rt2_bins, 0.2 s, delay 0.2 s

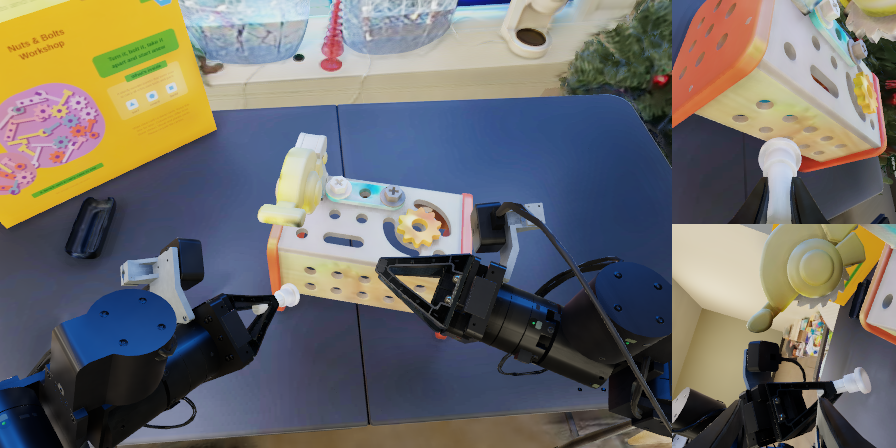R 210 -11 245, 53 85 0, 28 -18 -94, 38. L 223 120 171, 60 -64 -48, -10 -66 75, 12. Camera 15 71 631, 55 -8 -83, -12 -99 1

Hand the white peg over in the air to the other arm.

0 122 128 126 144 139 128 155 125 117 140 99 128 126 254
